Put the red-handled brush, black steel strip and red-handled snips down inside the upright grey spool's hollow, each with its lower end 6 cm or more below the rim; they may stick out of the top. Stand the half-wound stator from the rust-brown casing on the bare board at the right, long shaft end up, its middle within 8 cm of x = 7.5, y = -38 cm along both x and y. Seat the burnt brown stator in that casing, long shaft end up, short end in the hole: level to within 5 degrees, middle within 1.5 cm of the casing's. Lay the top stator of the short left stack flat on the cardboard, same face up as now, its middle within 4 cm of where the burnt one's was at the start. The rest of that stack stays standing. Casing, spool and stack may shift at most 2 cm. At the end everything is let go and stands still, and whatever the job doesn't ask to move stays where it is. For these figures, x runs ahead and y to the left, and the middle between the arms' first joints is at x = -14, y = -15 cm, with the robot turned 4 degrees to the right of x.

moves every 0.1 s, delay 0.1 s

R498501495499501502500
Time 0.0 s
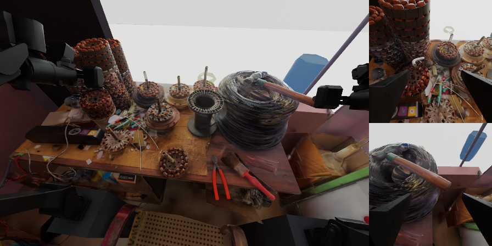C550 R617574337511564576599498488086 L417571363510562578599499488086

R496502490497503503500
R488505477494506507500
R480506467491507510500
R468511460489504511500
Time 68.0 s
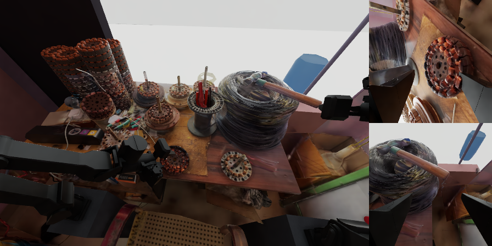C550 R615574328511564576599497488083 L486634315567564537443577470067

L486512492497500505507
L481508490498500503500
L481506490499500502505
L484505492
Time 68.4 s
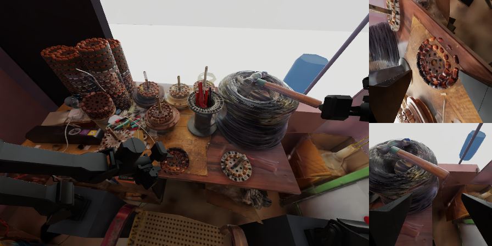C550 R615574328511564576599497488083 L481634313566565536442576469072

L489507494
L493507496
L496507498
L496508498
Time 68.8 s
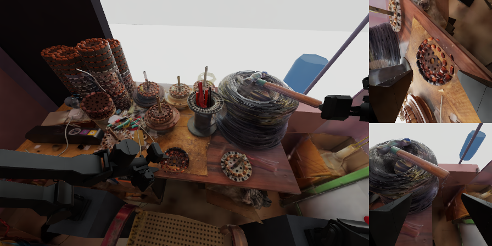C550 R615574328511564576599497488083 L479634311567565536442576470075

L496507498
L495507498
L497505498
L499503499
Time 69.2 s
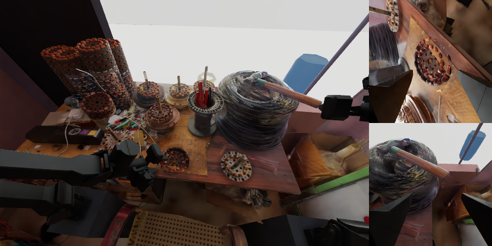C550 R615574328511564576599497488083 L478636311565567536441575469075

hold
hold
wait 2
L499493500
L498486499
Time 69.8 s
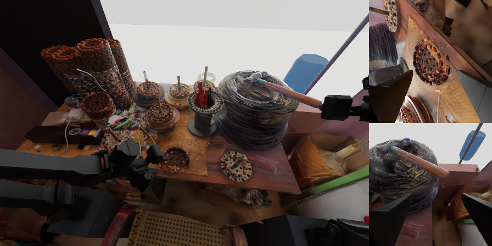C550 R615574328511564576599497488083 L478635311565567536441574469075

L496472498499499500500
L495459498498498499500
L491450496494495499506
L487447493490492498505
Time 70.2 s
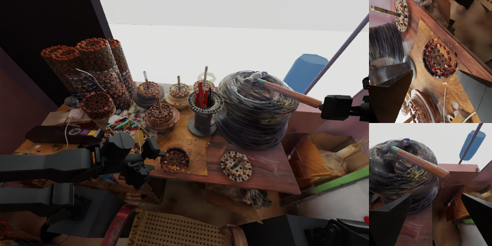C550 R615574328511564576599497488083 L476621310565568535442574465078

L486451493488490498507
L487455493488490498500
L491468495492493499500
L494480497495495499500
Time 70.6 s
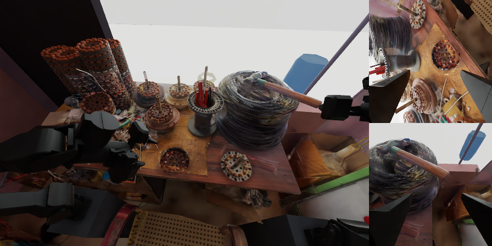C550 R615574328511564576599497488083 L472603307561572533450568446085

L497492499
L499497499
hold
hold
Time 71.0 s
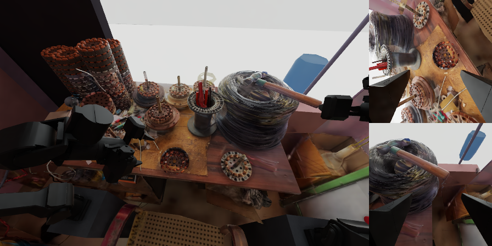C550 R615574328511564576599497488083 L471601307561572533451567444085

hold
hold
hold
hold
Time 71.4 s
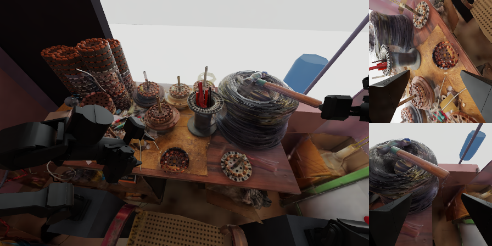C550 R615574328511564576599497488083 L471601307561572533451567444085

hold
hold
hold
hold
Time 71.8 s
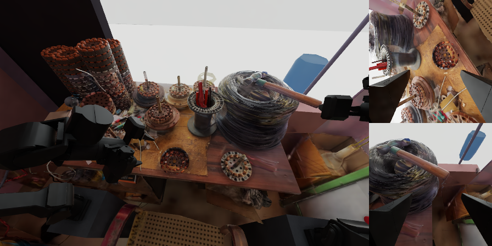C550 R615574328511564576599497488083 L471601307561572533451567444085

hold
hold
hold
hold
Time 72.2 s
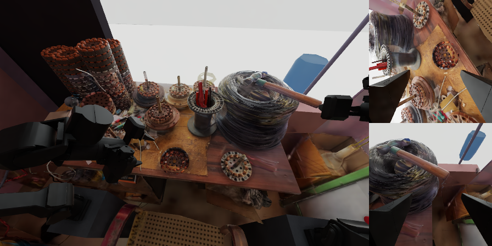C550 R615574328511564576599497488083 L471601307561572533451567444085

done
